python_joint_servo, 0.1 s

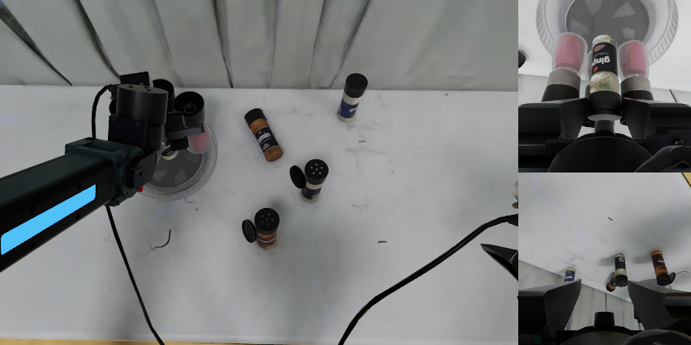R joints -25 81 63 -57 -32 -63, 300 -293 248, 42 38 -82, -67 75 0, 54. L joints -11 119 71 0 -15 -17, 514 195 134, 69 13 -71, -20 98 -2, 40. Camera 149 1 719, 44 2 -90, 3 -100 -1
right.servo_j([-0.444, 1.413, 1.103, -0.993, -0.553, -1.096])
right.gripper.move(0.054)
left.servo_j([-0.193, 2.069, 1.242, 0.000, -0.262, -0.301])
left.gripper.move(0.040)

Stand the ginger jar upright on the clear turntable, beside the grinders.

left.servo_j([-0.193, 2.082, 1.232, 0.018, -0.263, -0.303])
left.gripper.move(0.019)
